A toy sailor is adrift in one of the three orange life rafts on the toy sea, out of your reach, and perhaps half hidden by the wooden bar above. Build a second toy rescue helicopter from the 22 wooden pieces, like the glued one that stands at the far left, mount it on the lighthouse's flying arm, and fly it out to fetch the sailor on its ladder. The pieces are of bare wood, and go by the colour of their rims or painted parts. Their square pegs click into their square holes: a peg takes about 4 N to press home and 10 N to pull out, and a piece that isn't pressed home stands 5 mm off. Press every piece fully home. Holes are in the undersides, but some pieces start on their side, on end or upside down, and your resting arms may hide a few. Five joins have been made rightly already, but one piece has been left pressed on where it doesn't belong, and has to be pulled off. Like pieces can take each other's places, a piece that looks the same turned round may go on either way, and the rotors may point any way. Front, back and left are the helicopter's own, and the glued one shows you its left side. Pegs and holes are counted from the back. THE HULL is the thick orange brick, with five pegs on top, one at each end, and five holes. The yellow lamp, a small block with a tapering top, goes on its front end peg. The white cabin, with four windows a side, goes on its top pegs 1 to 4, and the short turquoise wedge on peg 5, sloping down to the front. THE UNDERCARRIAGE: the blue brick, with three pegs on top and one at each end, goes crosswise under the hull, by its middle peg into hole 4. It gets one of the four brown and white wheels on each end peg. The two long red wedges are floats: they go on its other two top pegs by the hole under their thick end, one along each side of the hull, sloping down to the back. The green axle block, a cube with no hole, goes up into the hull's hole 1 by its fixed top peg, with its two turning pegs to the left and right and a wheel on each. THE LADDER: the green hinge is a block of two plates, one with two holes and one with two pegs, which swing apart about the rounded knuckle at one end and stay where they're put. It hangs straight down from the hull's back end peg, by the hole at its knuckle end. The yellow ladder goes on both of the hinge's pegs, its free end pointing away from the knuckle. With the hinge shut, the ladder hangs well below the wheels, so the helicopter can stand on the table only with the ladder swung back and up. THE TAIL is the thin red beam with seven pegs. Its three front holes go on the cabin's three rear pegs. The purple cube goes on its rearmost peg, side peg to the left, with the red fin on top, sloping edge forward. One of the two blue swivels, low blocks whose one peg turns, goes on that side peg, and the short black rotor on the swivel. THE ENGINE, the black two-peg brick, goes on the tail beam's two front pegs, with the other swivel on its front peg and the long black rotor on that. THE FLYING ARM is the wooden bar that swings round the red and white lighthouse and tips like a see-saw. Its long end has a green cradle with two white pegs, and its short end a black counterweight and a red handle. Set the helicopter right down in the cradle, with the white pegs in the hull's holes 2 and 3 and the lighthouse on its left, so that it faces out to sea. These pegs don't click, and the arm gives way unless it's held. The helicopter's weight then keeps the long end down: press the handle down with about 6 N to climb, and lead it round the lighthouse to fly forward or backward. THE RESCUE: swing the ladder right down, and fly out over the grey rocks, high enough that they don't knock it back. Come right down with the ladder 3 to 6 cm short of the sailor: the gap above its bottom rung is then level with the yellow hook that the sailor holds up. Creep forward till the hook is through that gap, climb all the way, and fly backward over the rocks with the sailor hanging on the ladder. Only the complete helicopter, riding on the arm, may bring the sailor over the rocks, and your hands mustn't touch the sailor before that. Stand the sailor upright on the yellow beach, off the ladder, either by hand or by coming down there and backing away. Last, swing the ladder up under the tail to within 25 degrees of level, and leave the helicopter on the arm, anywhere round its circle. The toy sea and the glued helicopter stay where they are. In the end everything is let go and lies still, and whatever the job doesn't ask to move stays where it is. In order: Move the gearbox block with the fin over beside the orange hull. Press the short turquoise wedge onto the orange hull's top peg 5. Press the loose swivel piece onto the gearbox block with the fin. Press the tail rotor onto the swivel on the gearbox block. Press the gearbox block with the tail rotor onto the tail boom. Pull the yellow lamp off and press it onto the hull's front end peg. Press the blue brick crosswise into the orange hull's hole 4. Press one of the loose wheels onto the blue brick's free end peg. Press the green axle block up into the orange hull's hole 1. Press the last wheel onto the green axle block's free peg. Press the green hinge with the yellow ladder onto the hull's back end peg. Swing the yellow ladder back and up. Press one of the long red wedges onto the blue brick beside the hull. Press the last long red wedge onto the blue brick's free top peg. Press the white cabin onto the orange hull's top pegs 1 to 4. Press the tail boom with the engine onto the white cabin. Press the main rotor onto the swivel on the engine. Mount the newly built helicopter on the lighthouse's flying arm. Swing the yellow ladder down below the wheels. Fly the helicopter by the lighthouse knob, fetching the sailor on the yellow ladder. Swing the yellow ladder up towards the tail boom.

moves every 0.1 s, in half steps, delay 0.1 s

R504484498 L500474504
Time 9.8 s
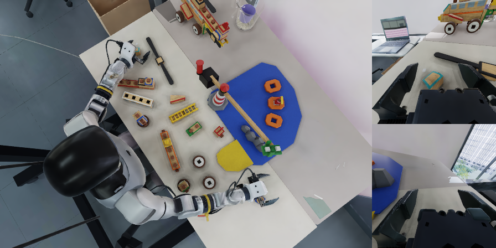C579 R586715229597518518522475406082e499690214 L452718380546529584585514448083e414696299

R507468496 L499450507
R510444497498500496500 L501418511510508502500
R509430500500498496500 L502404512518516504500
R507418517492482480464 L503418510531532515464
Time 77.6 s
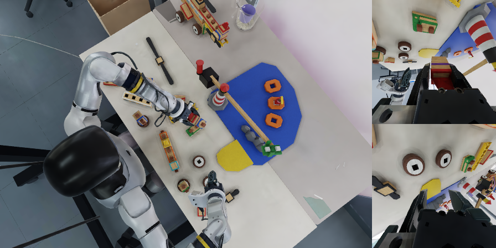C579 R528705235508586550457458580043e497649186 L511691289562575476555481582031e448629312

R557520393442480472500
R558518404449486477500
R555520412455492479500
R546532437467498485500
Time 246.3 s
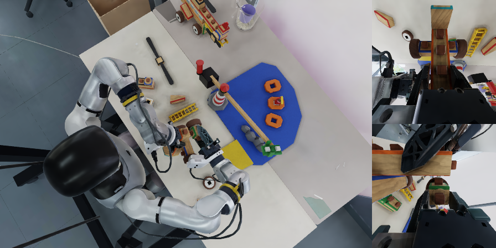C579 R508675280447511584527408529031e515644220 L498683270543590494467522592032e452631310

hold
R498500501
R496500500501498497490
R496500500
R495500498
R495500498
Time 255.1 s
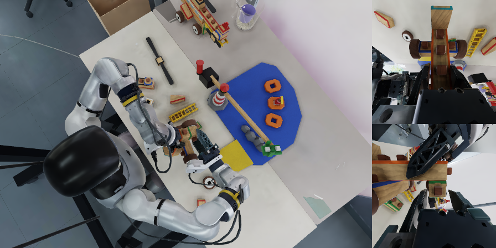C579 R508673274446510584527408528042e514643215 L498683270543590494467522592032e453631309

R525498457497500499500
R516498471
R512506476490504494500
R517516473480504492500
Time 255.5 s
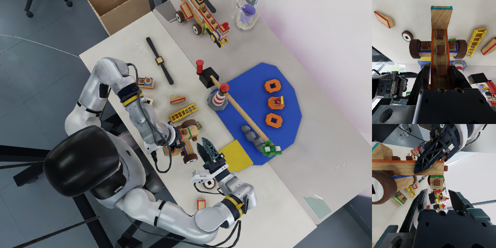C579 R512673268447511584526408529042e514644214 L498683270543590494467522592032e453631309

R524530465459506486524
R530542457442506483524
R529560444429508481513
R521556450448510491500
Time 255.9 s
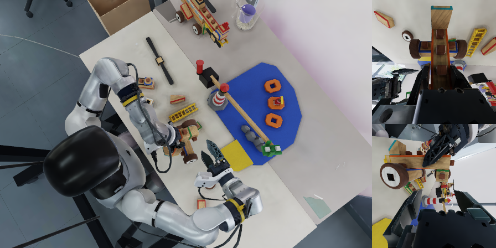C579 R516677263451540577515416553066e513639215 L498683270543590494467522592032e453631309

R514536466472510499500
R502512487492504502500
R501504493
R502504495
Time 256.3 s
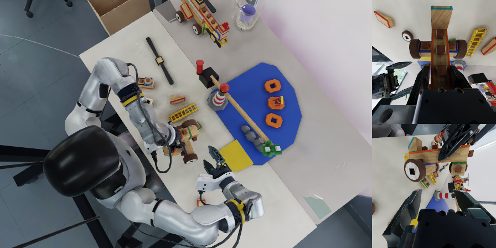C579 R517681259455549575517422561066e512637216 L498683270543590494467522592032e453631309

R500504496
R501504493
R500502496
hold
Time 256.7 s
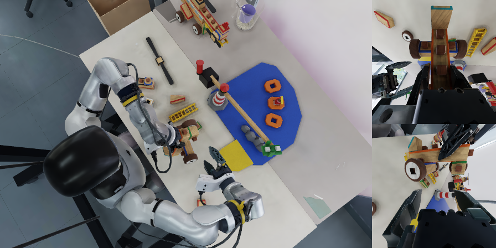C579 R518681259455549575517423561066e512637216 L498683270543590494467522592032e453631309

hold
hold
hold
hold
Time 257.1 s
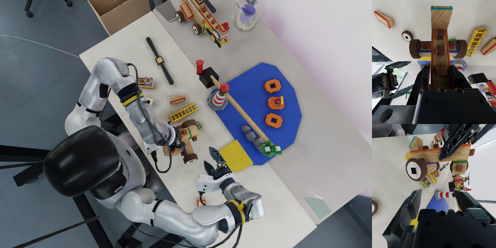C579 R518681259455549575517423561066e512637216 L498683270543590494467522592032e453631309

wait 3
R495508498498498501500
R492516497497494499500
R491522496495492496500
R495526496495492491500
R503528494494494485500
R509530491492496481500e498508479
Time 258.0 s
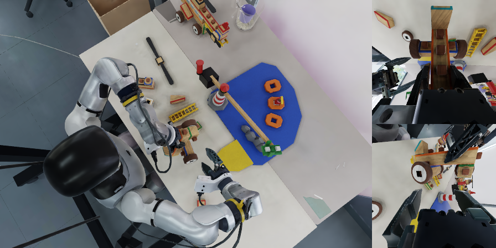C579 R515685257451552570513425565066e512637215 L498683270543590494467522592032e453631309

R518528484489500479500e495506473
R526522484489504479500
R530522480482504474500 L498502510493506495490
R536526470476510472500 L497504520485508488490
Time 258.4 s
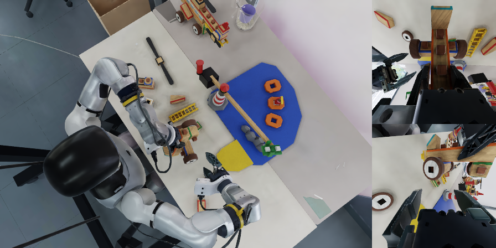C579 R517689253457564563504431572066e511637211 L498683270544590492467524591032e450632311

R540542452461518473500 L493508533480514483490
R543552444450524474500 L484514533477518483490
R540554443442528481500 L476518540476520484490
R540556443440530484500 L471520544474520484490
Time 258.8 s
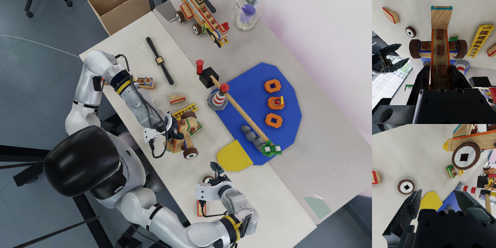C579 R523697242473585545504454589066e509636206 L497684278553582477475541588032e440636318

R533550451443530494500 L467522540477520492490
R529546453445530502500 L469522539480518497490
R516548462452526507500 L472518533485514501490
R509550470462524509500 L475516529487510505490
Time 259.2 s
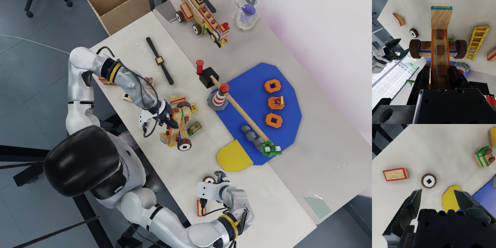C579 R526705233476596517515487598066e510638207 L492687287554575463484553584032e429640322

R502552483478518505500 L482510514491506505490
R501554493488514499500 L488506504495504503490
R504534503497508495500e503520494 L493504495
R505518502497504495500e500514491 L495504496
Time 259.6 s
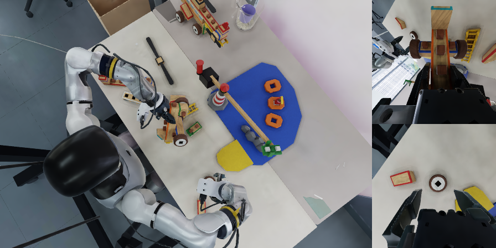C579 R525714231473596509522497598066e512640210 L490688289552575459486555582032e427641322

R509504500500506496500 L497502495
R512502501498504496500 L497502495
R509504500 L497502495
R507504496496504497500 L497502495
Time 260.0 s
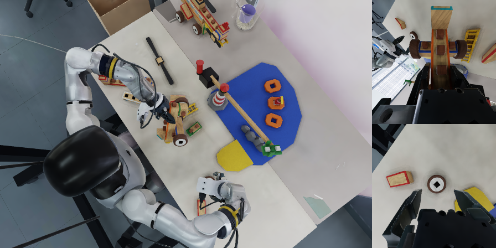C579 R525714231474596509522497598066e512642209 L490688289552575459486555582032e426641322

R506502499 L498500496
L498500496
hold
hold
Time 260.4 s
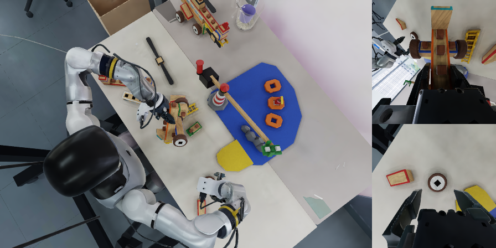C579 R526714231475596509523497597066e512642210 L490689289552575459486555582032e427641322

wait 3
R496516502502502499500
R491530505
R493528504501502497500
R495526503
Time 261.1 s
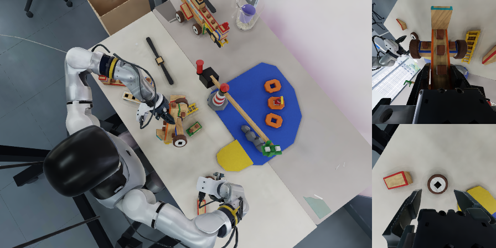C579 R525717231475596510525497597066e512643210 L490688289552575458486556582032e427641322

R495524503e501518488
R494524501499500498500e501522488
R500516509
R503512510
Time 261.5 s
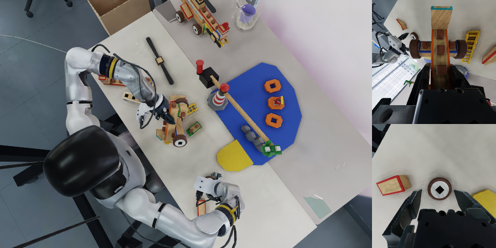C579 R524722232476597510527497596066e513646209 L490688289552575458486556582032e427641322

R497516504
R496516502
R496516500
R496510500
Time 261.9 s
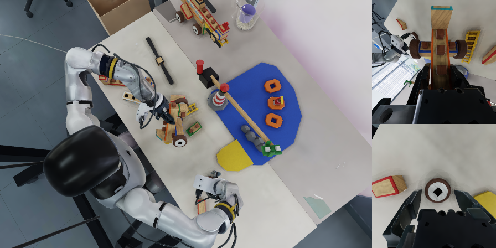C579 R523725232476597510527497596066e513647209 L490688289552575458486556582032e427641322

R497504499e499508494
Re498506492
hold
hold
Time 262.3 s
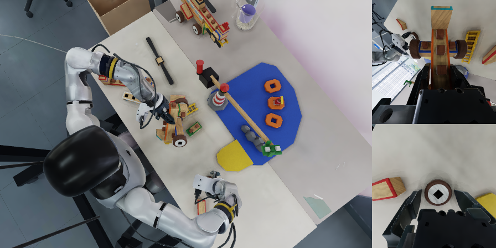C579 R523725233476597511527496596066e513648209 L490688289552575458486556582032e427641322

hold
hold
hold
hold
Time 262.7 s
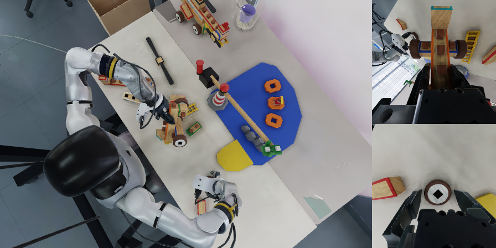C579 R523725232476597510526496597066e513648209 L490688289552575458486556582032e427641322

hold
R501500502500502500460 L500496504509508504490
R501500502500502500460 L499492507519518506490
R501500502500500500465 L501488515529524507490
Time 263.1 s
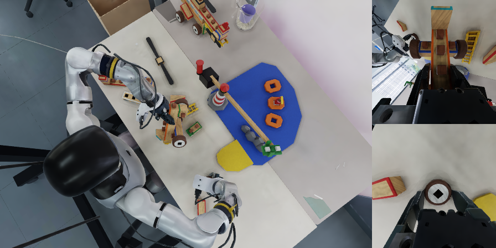C579 R523725232477597510526496597051e513648209 L490688288548577458490552585032e428640322

R500500500500500500467 L501488520531524507490
R500500500500500500467 L502490521531520507490
R500500500500500500467 L502490521527516504490
R499482503499500503490 L502494517517508502490
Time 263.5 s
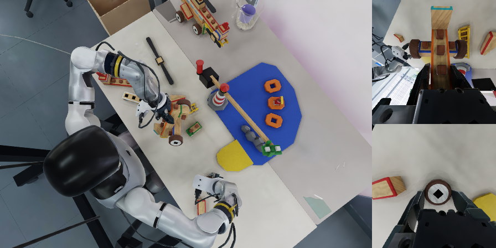C579 R523725232477597510526496597051e513648208 L490686290539585465500538592032e433637321

R498466505 L503496514510502502490
R496442527511498499490 L504498512
R492430545520492496490 L505496509
R489424578540484486490 L505498509
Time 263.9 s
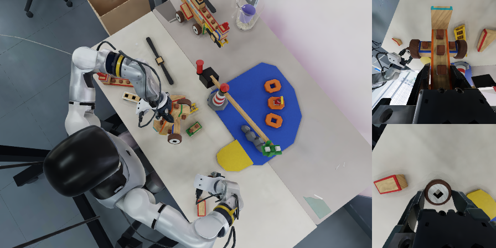C579 R524716235479597514524492597051e511644206 L489686290537587467502535594032e434636320

R487426604554476478490 L505498509
R479424615563470474490 L504498507
R475420615567468472490 L502500504
R463412610568466471490
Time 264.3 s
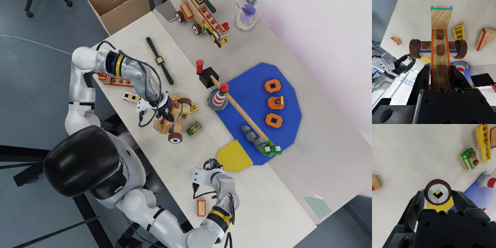C579 R522703253488589544507457590051e508641201 L490685291538587468501534594032e434636320

R454408606567464472490
R441402594567462474490
R434400585566460474490
R428404569559460475490
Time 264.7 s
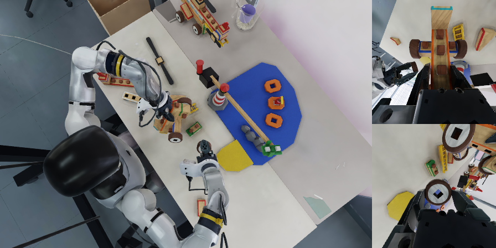C579 R513687269489567573481426565051e505639198 L490686291538587468501534594032e434636320

R424412558554462478490
R430428548547466482490
R435438543541470483490
R456464546526480489490
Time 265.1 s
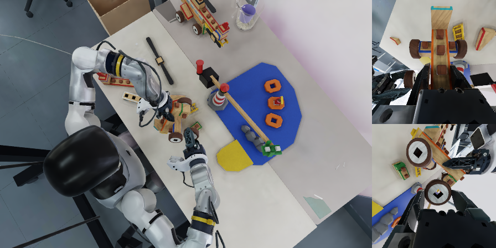C579 R502675278479546586461415536051e504639198 L490686291538587468501534594032e434636320

R471486547515488494490
R487498532508494498490
R497498515
R500496504
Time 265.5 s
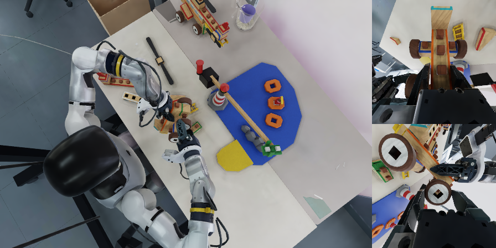C579 R498673284476541588458414529051e507638201 L490686291538587468501534594032e434636320

R499498503
hold
hold
R498498501
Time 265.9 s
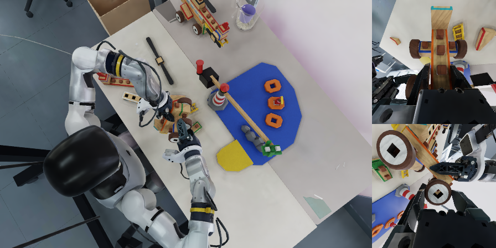C579 R499673284476541588458414528051e507638201 L490686291538587468501534594032e434636320

hold
hold
hold
R498500505501500497490
R498502513500502496490
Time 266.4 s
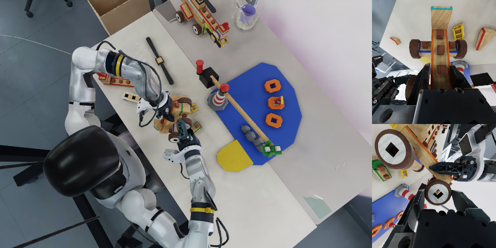C579 R498673284476540588458414528051e507638202 L490686291538587468501534594032e434636320

R499504514
R499504512
R500504509
R501502506
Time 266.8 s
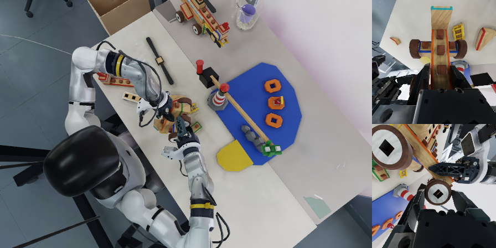C579 R498674287476541588456415528051e508638204 L490686291538587468501534594032e434636320

R503502505
R502500504
R504500503
R504500503
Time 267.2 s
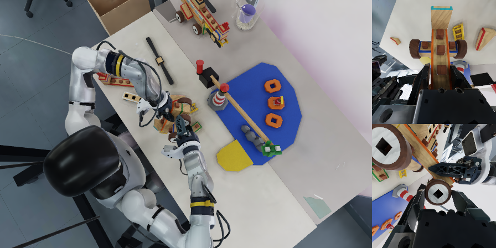C579 R498674287476541588456415528051e509638204 L490686291538587468501534594032e434636320

R502500504
R502500504
R501502506
R503502510
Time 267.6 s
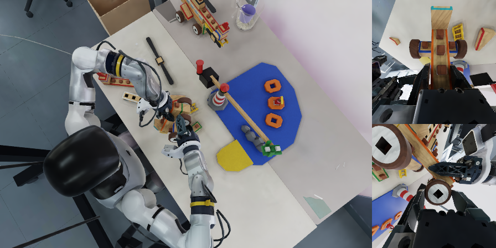C579 R498674288476541588456415528051e509638205 L490686292538587469501533594032e434636320

R507494510
R512484510 L500496496
R502492504 L501496493
R488502499 L499498494
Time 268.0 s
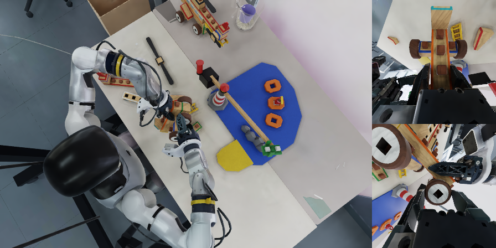C579 R498674288476542587455415529051e509638206 L490686292539587470500533594032e434636320

R487508498 L499498494
R492512497 L500496496
R501510497 L502496495
R508508498 L503496496
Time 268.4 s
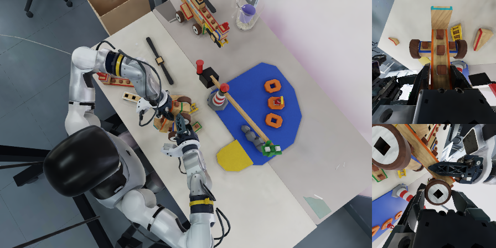C579 R498674288478540589456414527051e509638205 L490686292538587470500533594032e434636320

R512502501 L503496496
R517498502 L503498496
R514494504 L501498497
R509490504 L499502507
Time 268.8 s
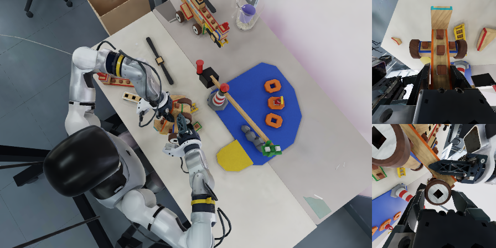C579 R499674289476540588455415527051e509638206 L490685291538586467501535594032e434636320

R502490504 L499502507
R497490504 L498502505
R491496500 L497504504
R486500499 L499502503
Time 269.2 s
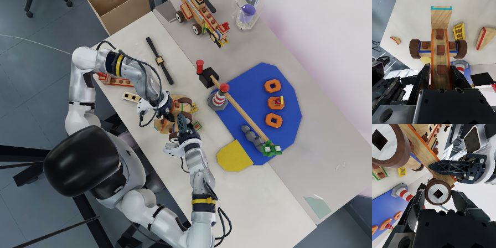C579 R499674289477542588455415529051e509638206 L490685291538587468501534594032e434636320

R492506497
R498510496
R500506504 L502498495499502498490
R499502512 L501496488
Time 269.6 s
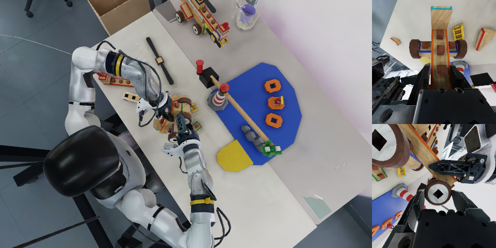C579 R498674289478540589456415528051e509638206 L490685291538587468501534594032e434636320

R503502514 L500492479496506497490
R500502513 L500488470492508497490
R502502508500498500490 L500488475492506497490
R501500506499494503490 L499488473490506498490
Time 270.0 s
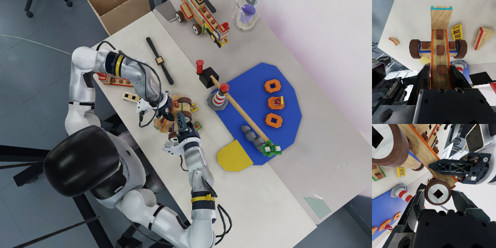C579 R498675290477541588455415527051e510638208 L490686292538587471501532595032e434636320

R499500503503498501490 L500488470490508498490
R499502503505506497490 L498490470490508498490
R498502501500508496490 L498490470490510498490
R499500503492506497490 L499488471490508498490
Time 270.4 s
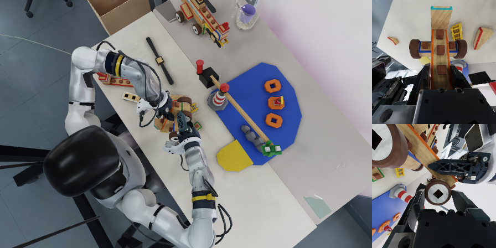C579 R498675291477539589456414526051e510638208 L490686292539587471500532595032e434636320

R501500502495502498490 L500488470490508498490
R501500502499498503490 L500488470490508498490
L501492481492506497490
R499500498 L501496493495502498490
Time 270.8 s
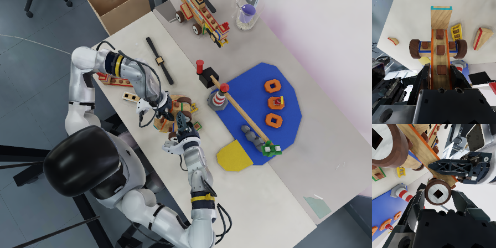C579 R498675290477541588456415528051e510638207 L490686292539587471500532595032e434636320

R498498492 L501498497
R500496487 L501500502497500499490
R497498490
R495500496 L500502504
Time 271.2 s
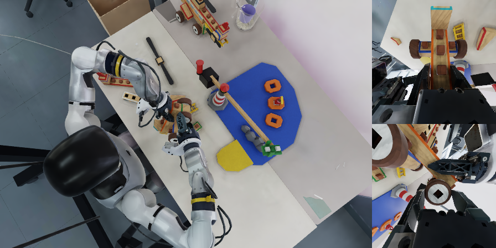C579 R498674289477540589457414528051e510638207 L490685291539586467502535594032e434636320

L501502506
L501502506
L501502506
L501502506
L501502506
L501502506
L501502506
L500502504
L500502504
L500502504
L500502504
L500500504
hold
R502500504
R502502508
R501502506500500500514
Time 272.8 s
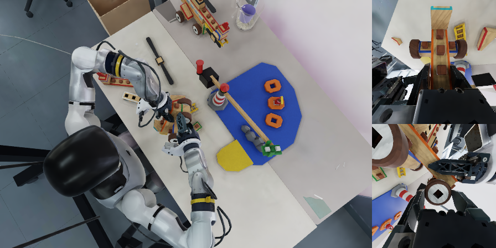C579 R498674290477541588456415528051e510638207 L490685291539586468502535594032e434636320

R500500504500500500513
R501500502500500500511
R504500503 L498500488
R504500503 L498500488
